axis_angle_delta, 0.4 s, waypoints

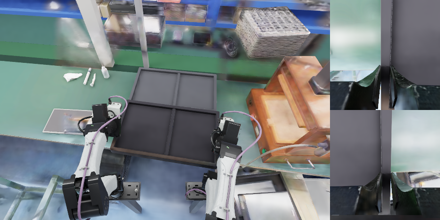R 176 -255 122, 60 -10 -79, -17 -99 0, 17. L 259 225 122, 60 -10 -80, -17 -99 0, 17. Camera -180 -25 945, 56 1 -83, 0 -100 -2

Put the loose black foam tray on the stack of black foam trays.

right position: 6.8 -1.1 4.9; rotation: -0.23 0.85 -0.48 1.0; gripper: 0.0
left position: 6.7 -1.0 4.7; rotation: 0.01 0.65 0.76 0.8; gripper: 0.0
